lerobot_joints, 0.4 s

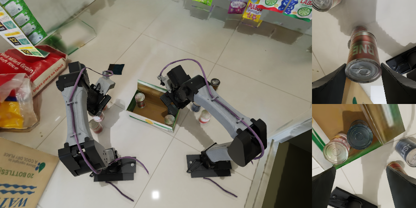R joints 32 78 70 -60 0 -7, 234 -88 158, 32 20 -93, 62 -79 5, 82. L joints 14 75 79 -83 7 52, 207 290 200, 22 -8 -97, -62 -78 -7, 53. Camera -158 19 900, 48 0 -88, -3 -100 -2
{"right_j1.pos": 31.8, "right_j2.pos": 77.8, "right_j3.pos": 69.5, "right_j4.pos": -59.8, "right_j5.pos": -0.1, "right_j6.pos": -6.8, "right_grip.pos": 94, "left_j1.pos": 14.4, "left_j2.pos": 74.7, "left_j3.pos": 78.7, "left_j4.pos": -83.0, "left_j5.pos": 7.3, "left_j6.pos": 52.3, "left_grip.pos": 61}

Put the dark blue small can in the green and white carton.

{"right_j1.pos": 19.2, "right_j2.pos": 76.0, "right_j3.pos": 67.1, "right_j4.pos": -54.0, "right_j5.pos": -3.5, "right_j6.pos": -14.4, "right_grip.pos": 95, "left_j1.pos": 4.2, "left_j2.pos": 75.2, "left_j3.pos": 80.4, "left_j4.pos": -83.2, "left_j5.pos": 7.0, "left_j6.pos": 52.9, "left_grip.pos": 45}
